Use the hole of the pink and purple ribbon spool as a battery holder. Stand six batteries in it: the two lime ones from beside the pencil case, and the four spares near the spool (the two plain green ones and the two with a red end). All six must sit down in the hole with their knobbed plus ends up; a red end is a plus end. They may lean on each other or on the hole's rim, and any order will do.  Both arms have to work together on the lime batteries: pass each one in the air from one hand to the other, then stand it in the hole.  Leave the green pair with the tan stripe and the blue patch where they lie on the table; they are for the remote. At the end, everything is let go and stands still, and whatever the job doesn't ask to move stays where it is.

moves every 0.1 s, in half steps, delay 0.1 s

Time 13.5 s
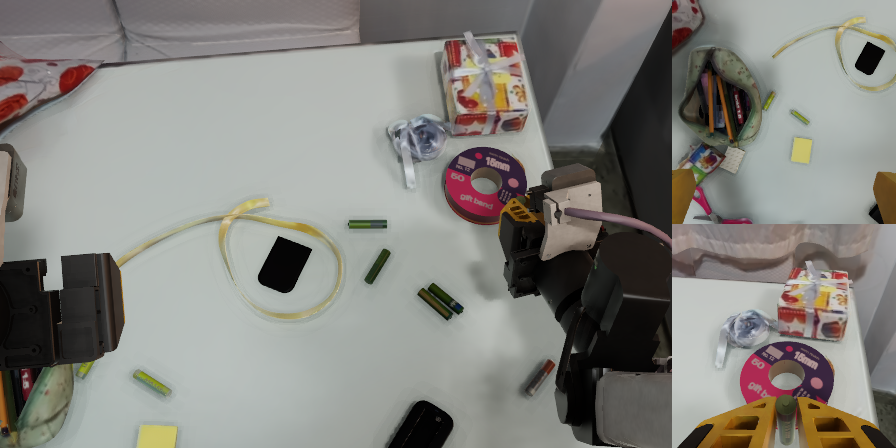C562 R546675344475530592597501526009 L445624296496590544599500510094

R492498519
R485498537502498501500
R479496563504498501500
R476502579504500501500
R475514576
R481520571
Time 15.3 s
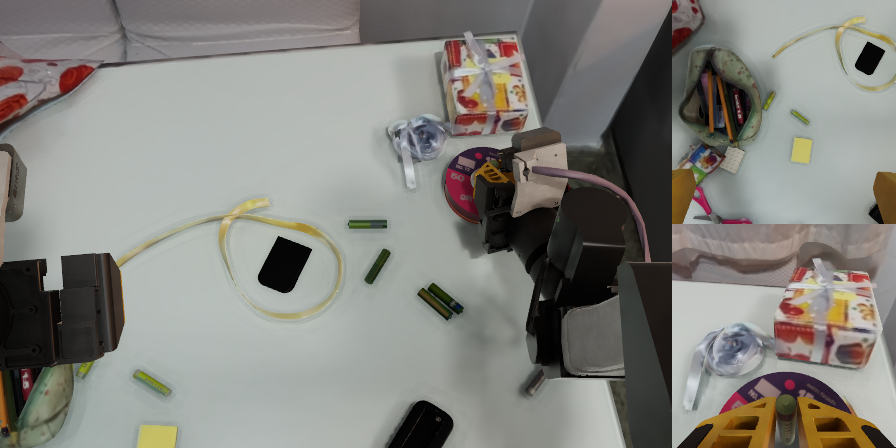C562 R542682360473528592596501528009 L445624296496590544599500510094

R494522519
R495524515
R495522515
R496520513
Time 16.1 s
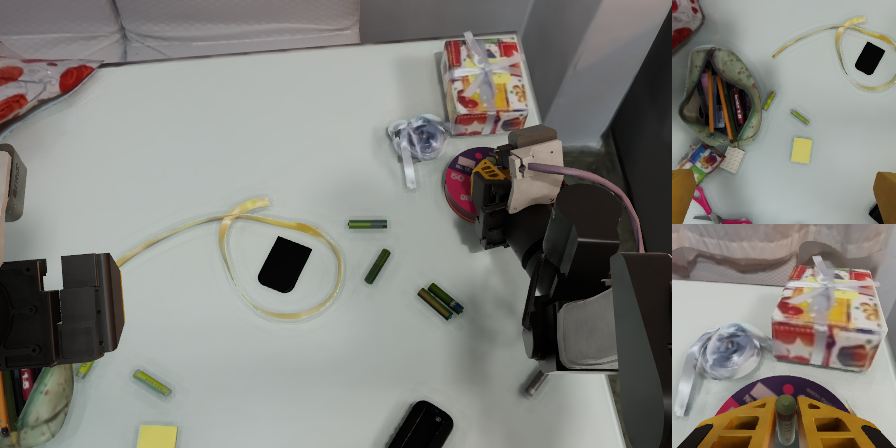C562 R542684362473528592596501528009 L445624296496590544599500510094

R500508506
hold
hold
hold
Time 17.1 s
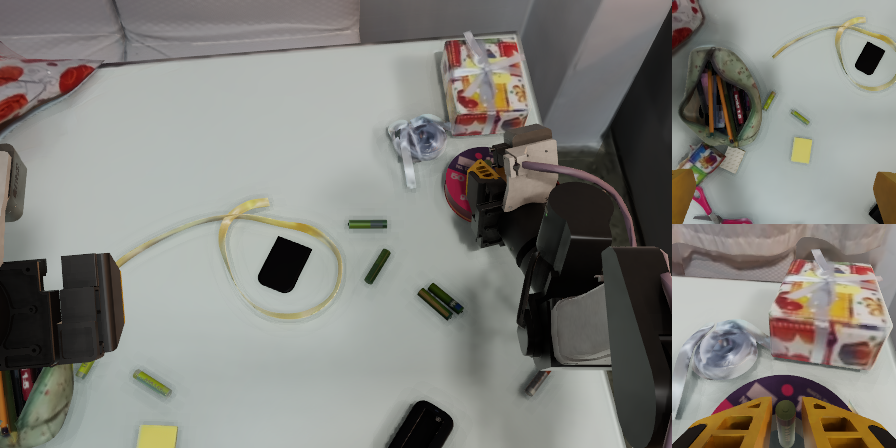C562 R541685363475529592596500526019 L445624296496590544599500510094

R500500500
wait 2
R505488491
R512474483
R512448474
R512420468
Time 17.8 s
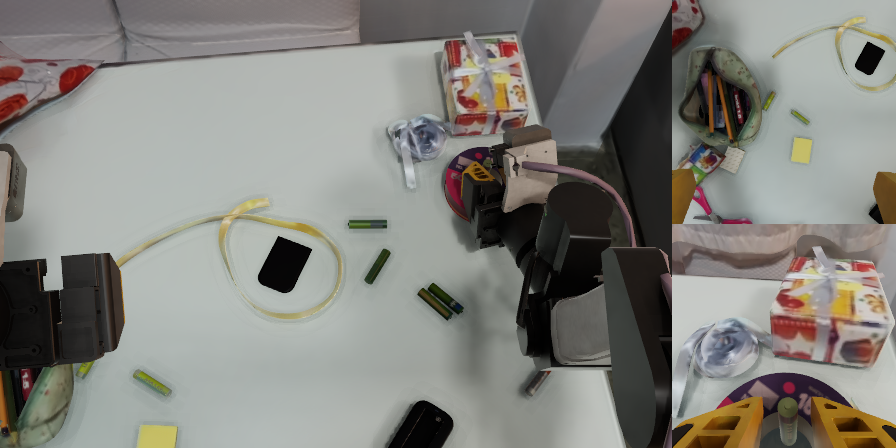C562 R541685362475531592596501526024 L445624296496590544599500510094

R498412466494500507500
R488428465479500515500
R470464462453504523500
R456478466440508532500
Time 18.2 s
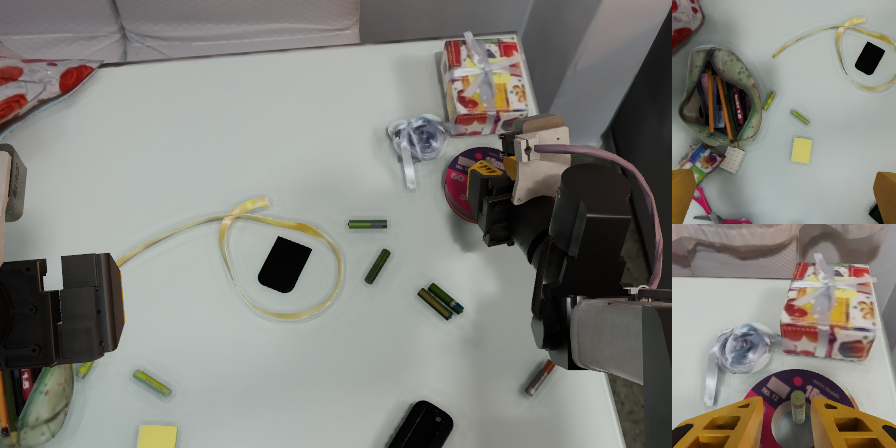C562 R541679356474543586597509525024 L445624296496590544599500510094

R444472477438514533500
R443468481436522533500
R445472481432530525500
R445480481429534520500
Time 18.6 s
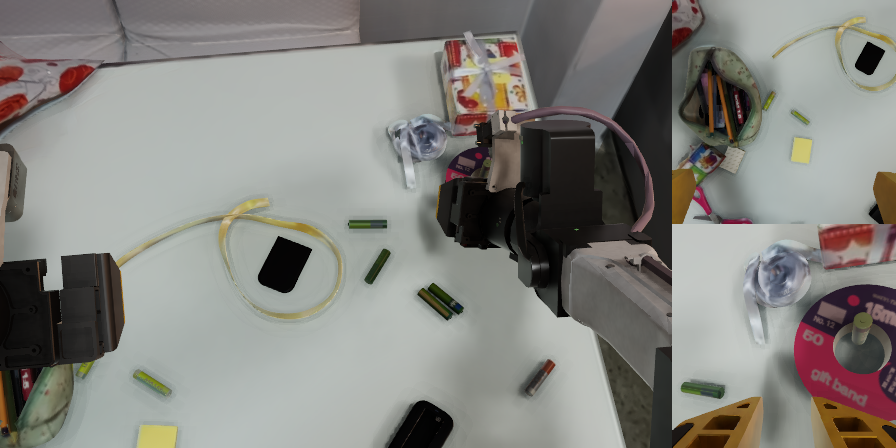C562 R531681348470575559595531509024 L445624296496590544599500510094

R444498483426538511500
R447520476422540504500
R447522474423542493500
R447520476424544488500
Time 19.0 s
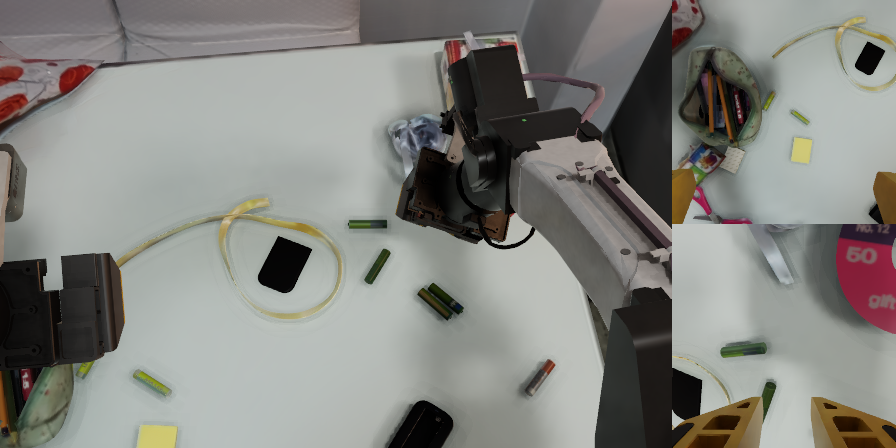C562 R521681342474594522593530478024 L445624296496590544599500510094

R453524482435542480500
R458534485444538477500
R477544493467528484500
R492548500486518490500
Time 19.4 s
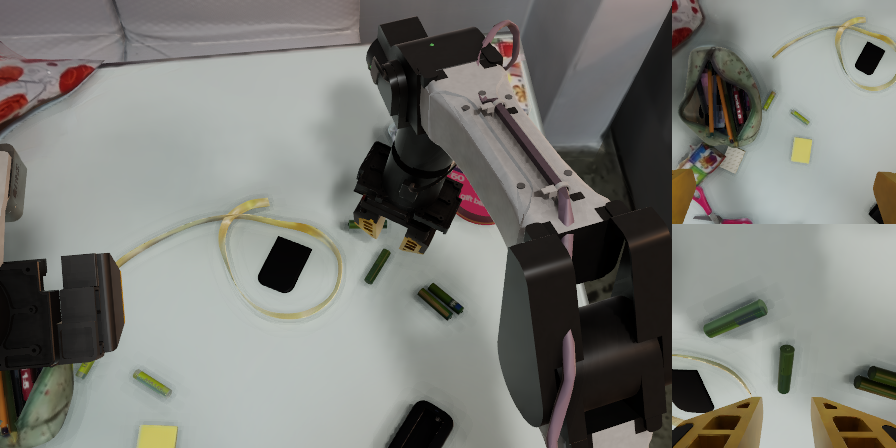C562 R512686338486598487589507455024 L445624296496590544599500510094

R504528499495510494500
R507512498499506498500
R508510494
R509508490
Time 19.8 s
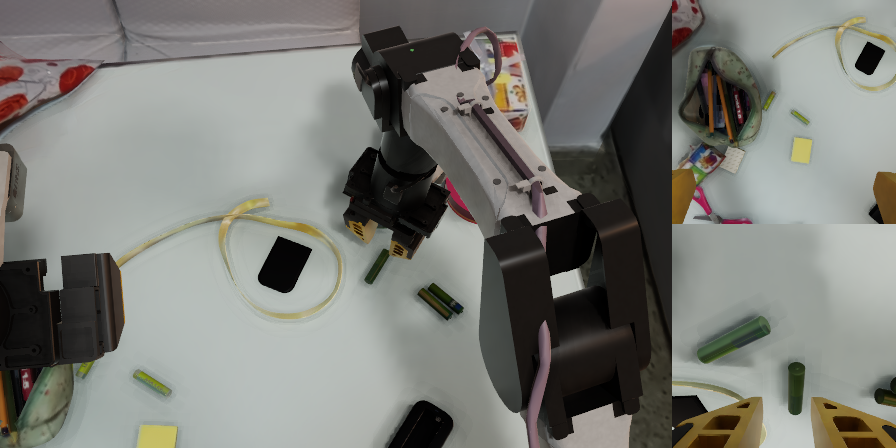C562 R511690339487598486586504450024 L445624296496590544599500510094

R510508488495500496500
R510508488495500496500
R509506490
R507506492
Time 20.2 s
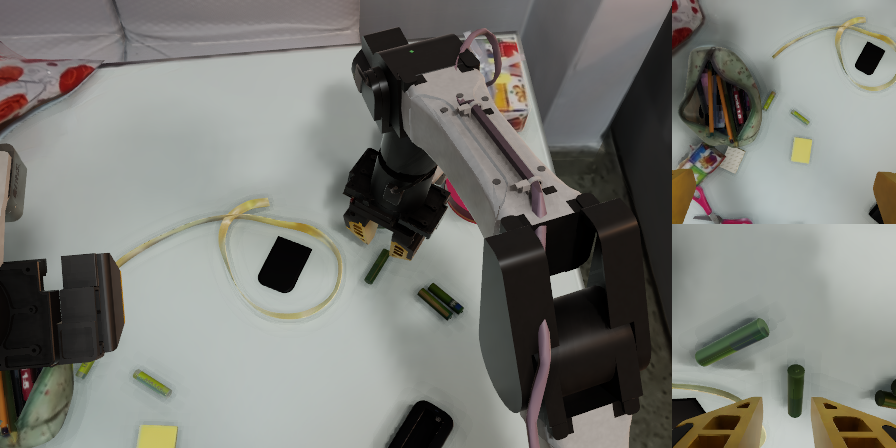C562 R511690339487598485586504449024 L445624296496590544599500510094

R506502495
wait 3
R502508499498500499500
R504514499496502499500
R506518500
R506520500
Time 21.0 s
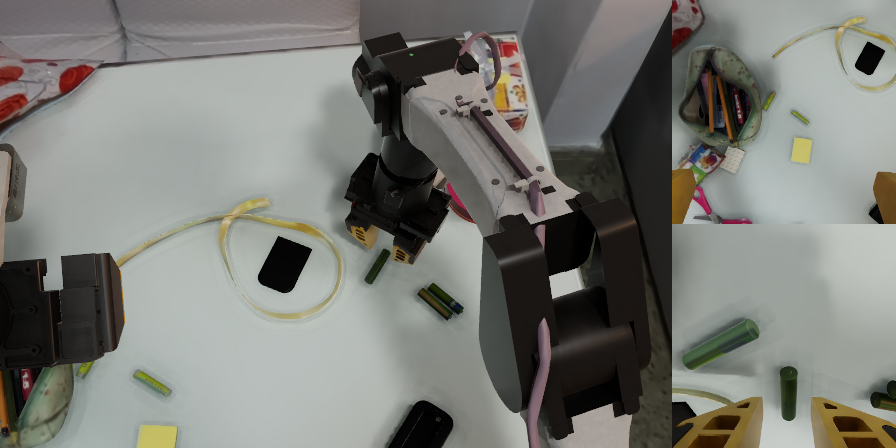C562 R512691338488598484586502449024 L445624296496590544599500510094

R504524499
R504526501496502499500
R503528505
R503524505
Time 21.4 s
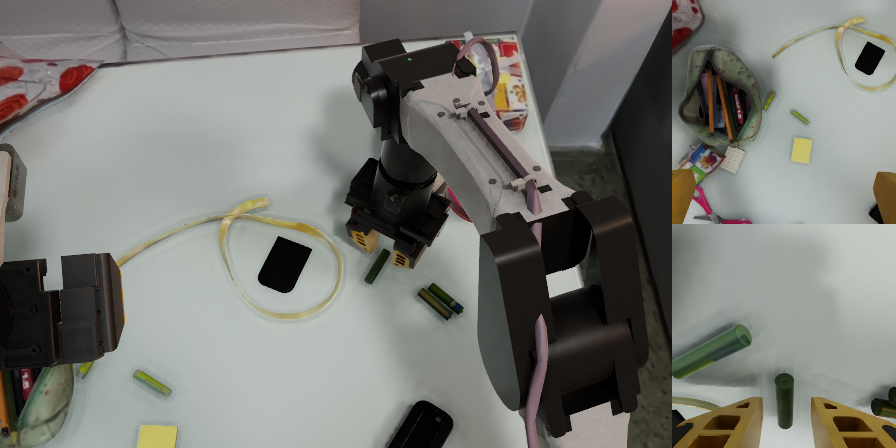C562 R512693337489598482586501449024 L445624296496590544599500510094

R503516505
R503510505
R503508505
R503508505
R503508505
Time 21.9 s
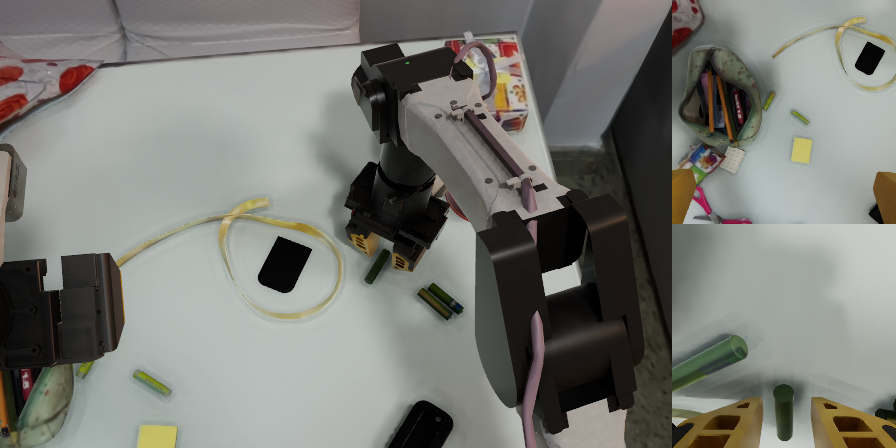C562 R512695337489598482586500449024 L445624296496590544599500510094

R503508503
R503506503
R503502503
hold
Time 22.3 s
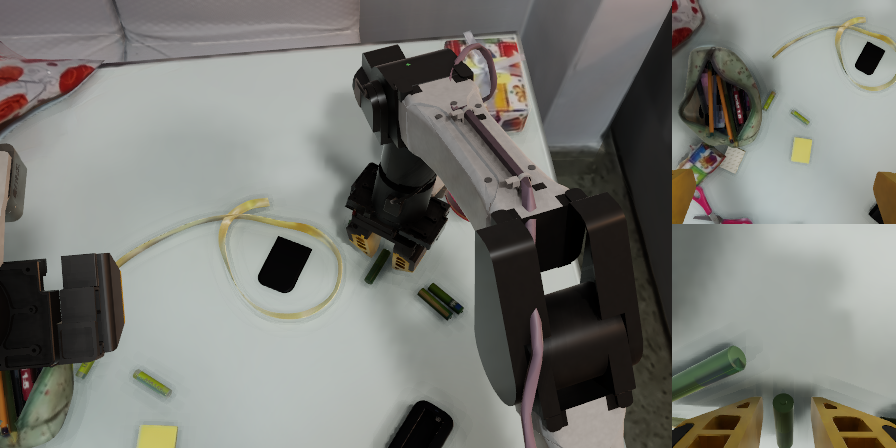C562 R512696337489598481586500449024 L445624296496590544599500510094

hold
hold
hold
R498498501500500500483
R498498501500500500483
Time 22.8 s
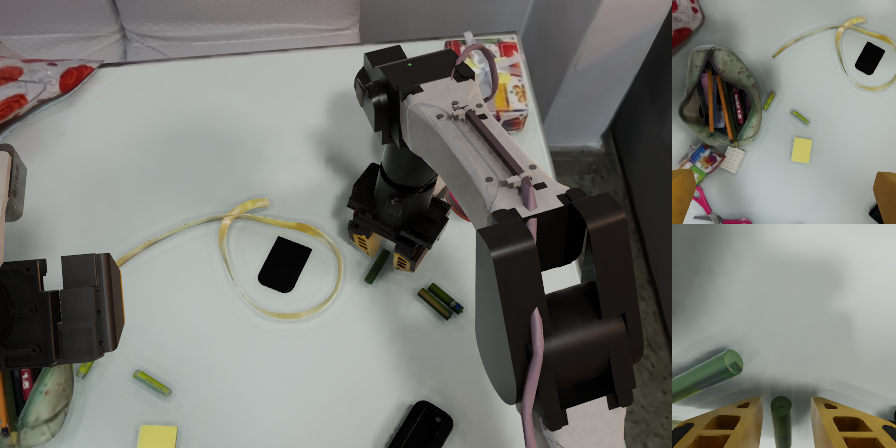C562 R513696338489598481586500449019 L445624296496590544599500510094

R498498501500500500493
hold
hold
hold
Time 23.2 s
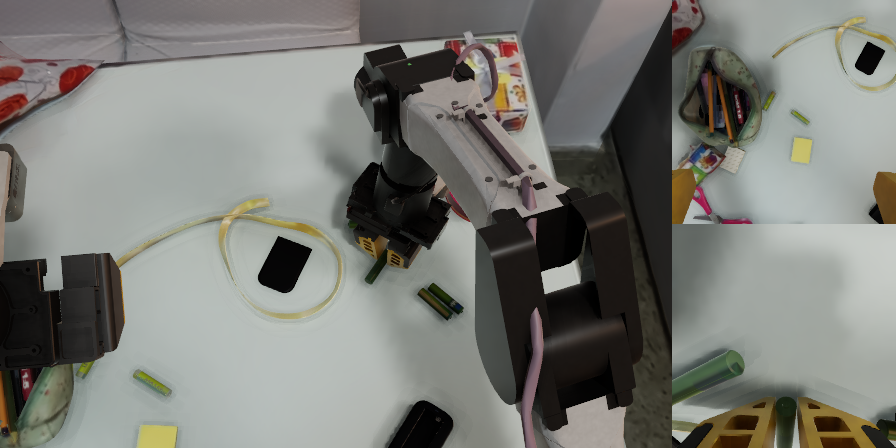C562 R513696338489598481586500448009 L445624296496590544599500510094

R498476501504498499500
R496454501507498498500
R505442506517506472500
R515434513526512447500
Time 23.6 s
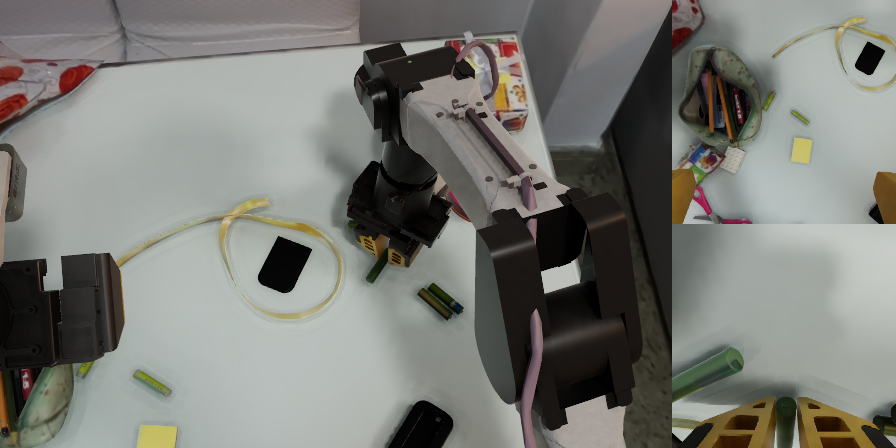C562 R513695338491598481585498448009 L445624296496590544599500510094

R520428518541518427500
R524428524552520418500
R536428527561522416500
R545422532571524417500
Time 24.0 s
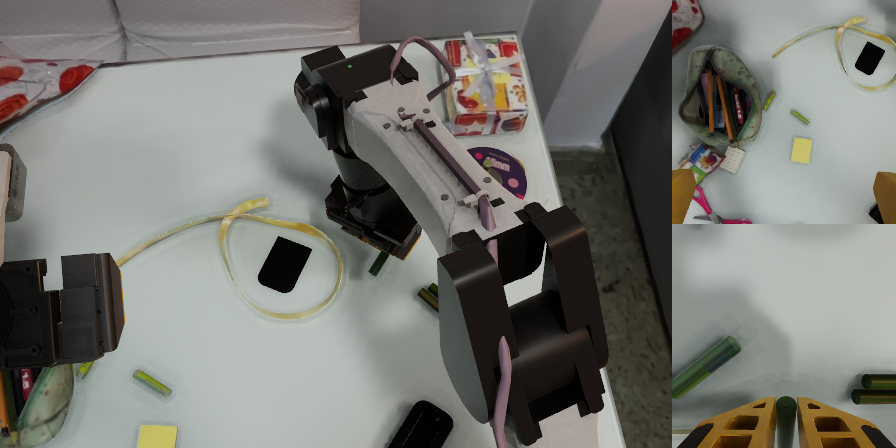C562 R514690339524597495579477442009 L445624296496590544599500510094

R546418533581522420500
R548418529586518424500
R544414526593512428500
R542402527597508433500
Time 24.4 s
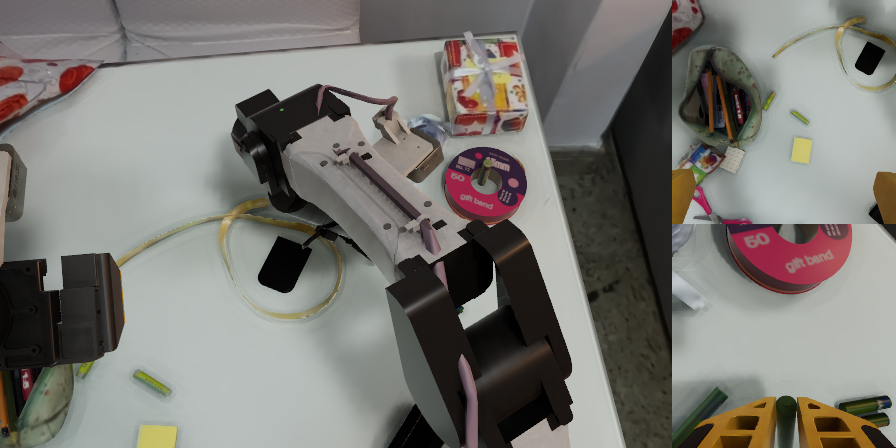C562 R519686342561577520563470428009 L445624296496590544599500510094

R538394526599502442500
R532394526599496448500
R524400518581494460500
R516406509564492467500
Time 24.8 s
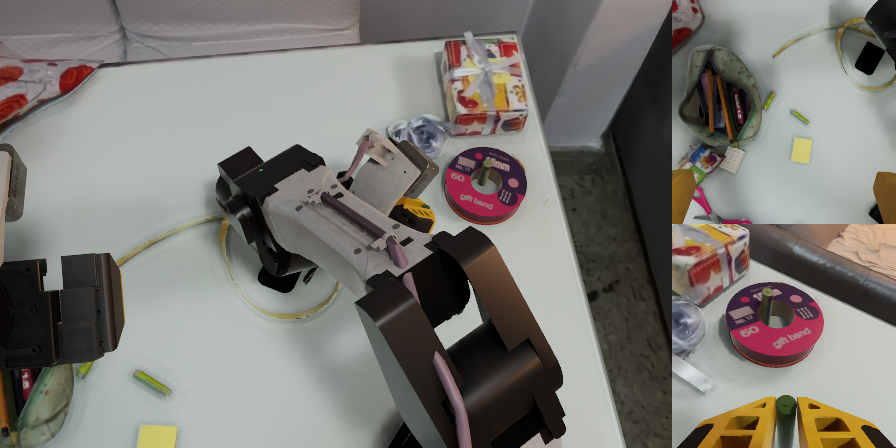C562 R524682346578542546555487418009 L445624296496590544599500510094

R507418504544494480500
R502428499527496485500
R499438496517496493500
R497448497514496496500
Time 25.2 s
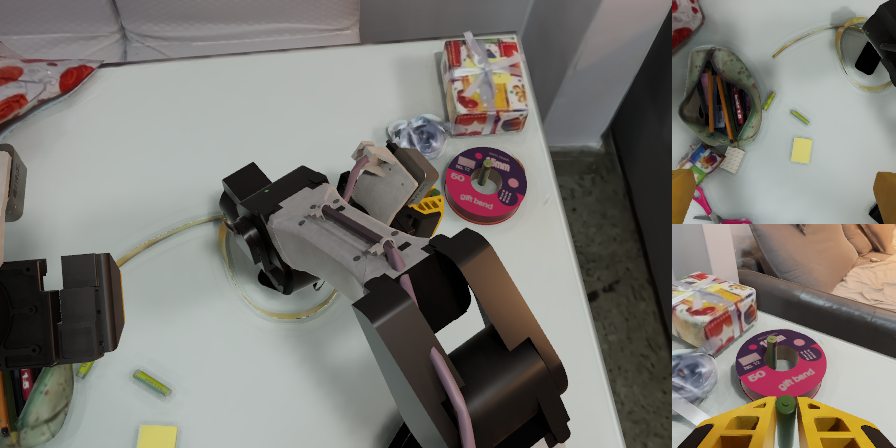C562 R526677347581525553556496417009 L445624296496590544599500510094

R495452494511496497500
R496454493509496498500
R497460495509498498500
R499474498
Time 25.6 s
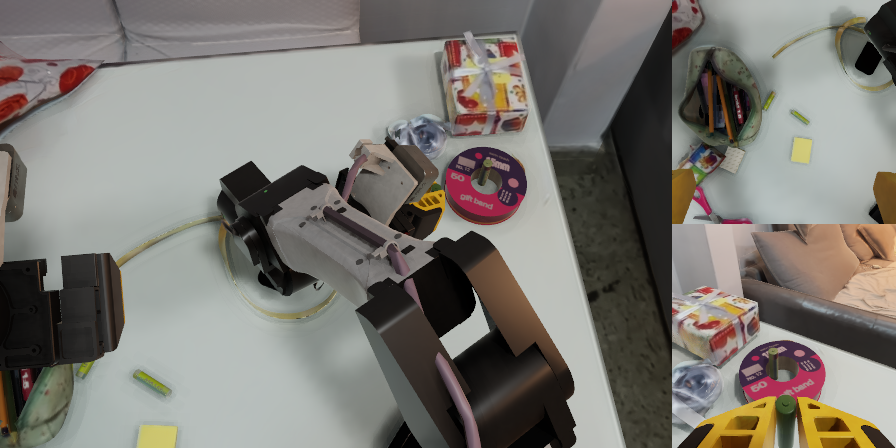C562 R525673347580522555557499418009 L445624296496590544599500510094

R500492500
hold
hold
hold
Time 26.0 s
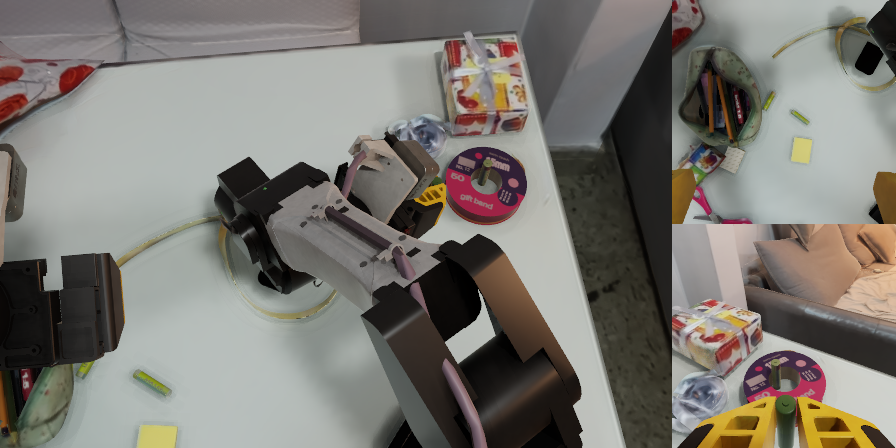C562 R525670347580521556557500418009 L445624296496590544599500510094

hold
hold
R512502510
R528500519501500502500
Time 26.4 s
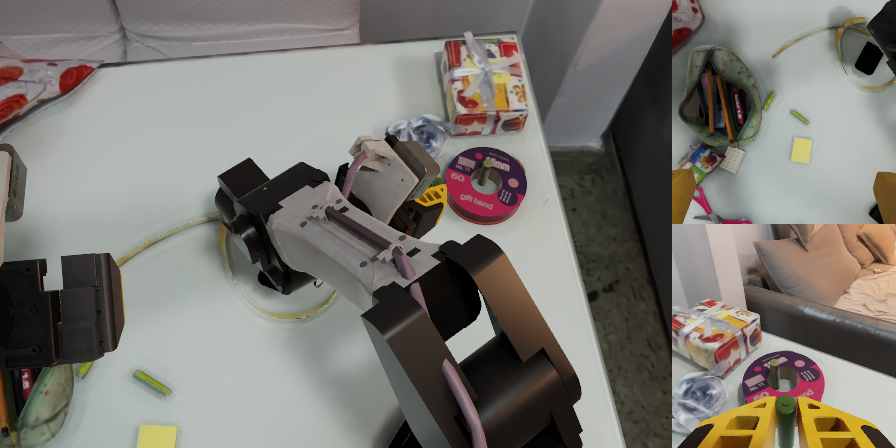C562 R525670347580521556557501418009 L445624296496590544599500510094

R555498527497500497500
R573492528488502490500
R571492519477502485500
R561500514474500482500
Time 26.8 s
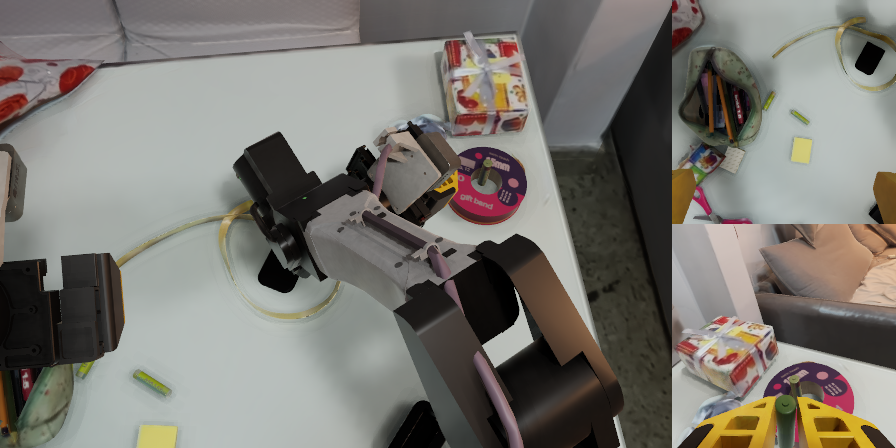C562 R530670353579520558556514418009 L445624296496590544599500510094

R548506514479498487500
R544506513480498490500
R542506513481498492500
R534506510485496495500
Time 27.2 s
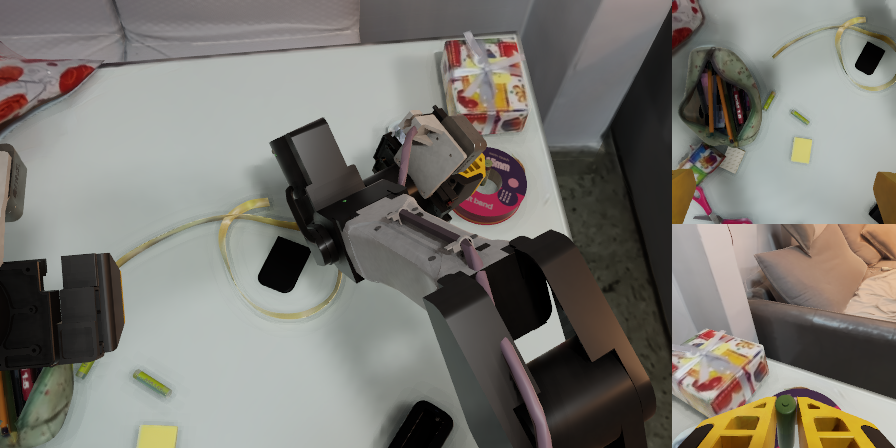C562 R537669356580518557556510418009 L445624296496590544599500510094

R525508506485496495500
R520514504484496497500
R515518505488496498500
R517522507489498501500
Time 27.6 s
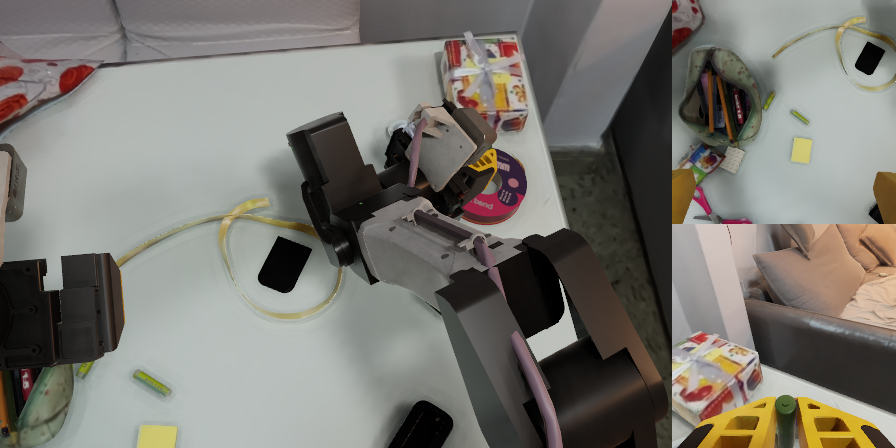C562 R539669357581517557556506418009 L445624296496590544599500510094

R517528505487498500500
R517528505489498501500
R513528506491498502500
R511528503492498500500
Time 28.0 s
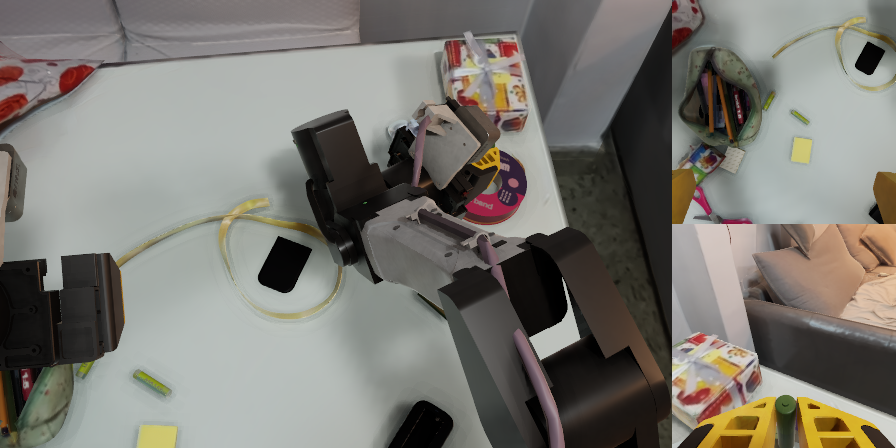C562 R540669357581518556556506418009 L445624296496590544599500510094

R511528503490498499500
R512530502490498499500
R513530500488498498500
R510528501490498499500
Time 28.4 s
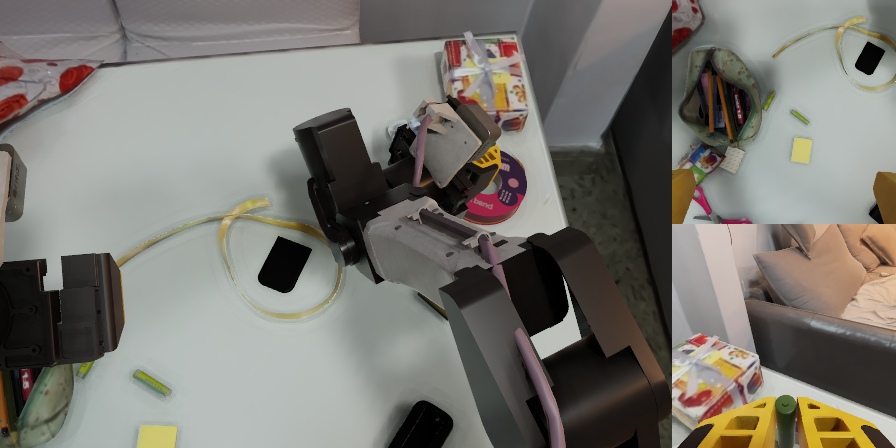C562 R540670358581518556557505418009 L445624296496590544599500510094

R504522501492498500500
R502518501
R500514500
R501510498
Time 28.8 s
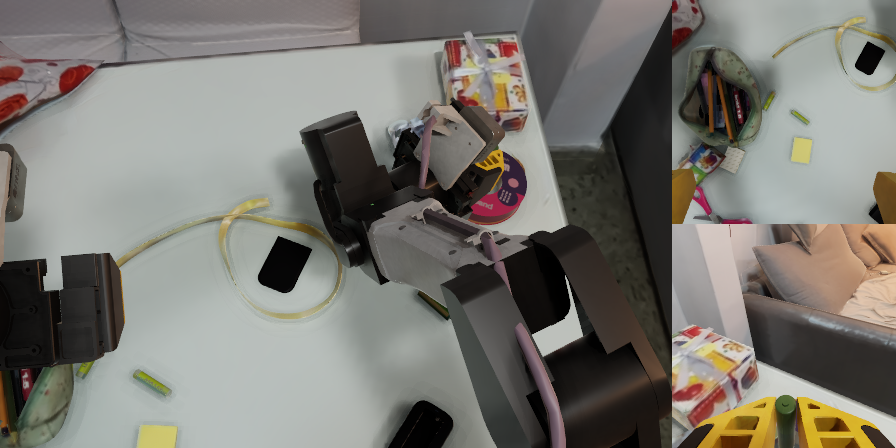C562 R541672358580520557557503418009 L445624296496590544599500510094

hold
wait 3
R500508500
R500516500498500499500
R500526500496500499500
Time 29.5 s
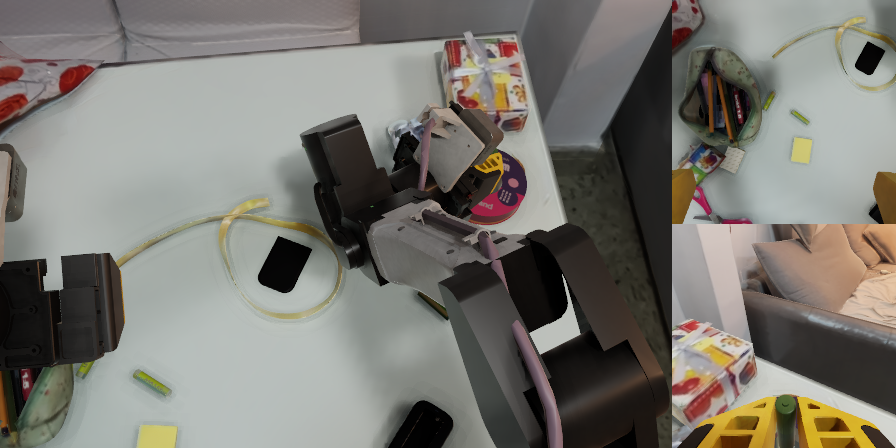C562 R541673358580520556557501418009 L445624296496590544599500510094

R500530500
R499532502498500499500
R499534502
R494530505
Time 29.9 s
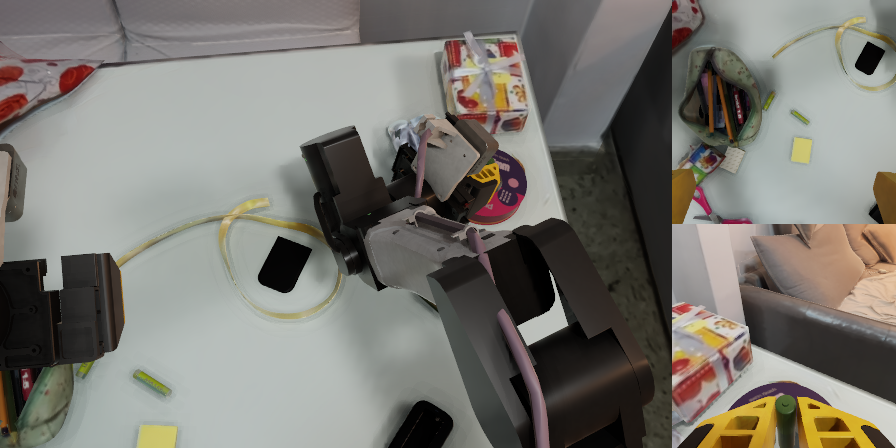C562 R541679358580521556557498418009 L445624296496590544599500510094

R488522507
R485512508
R487502515508500502500
R489492522511500505500
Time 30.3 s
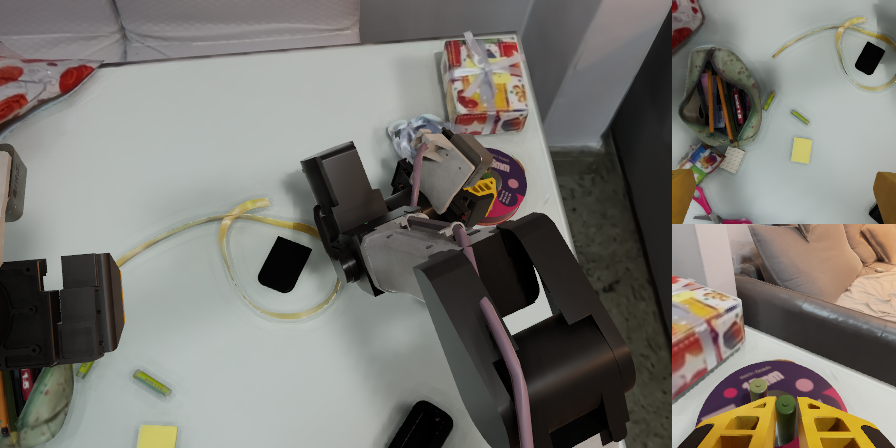C562 R541685357581522555557494418009 L445624296496590544599500510094

R489490524510500503500
R488490526508500502500
R489492522506500502500
R490494518506500502500
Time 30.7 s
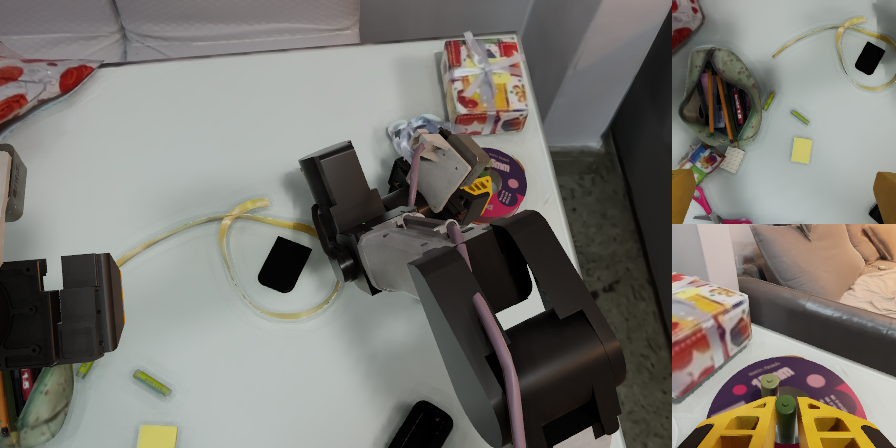C562 R541686359581521555557496418009 L445624296496590544599500510094

R491490516506500502500
R492488514506500502500
R494488513
R492488512
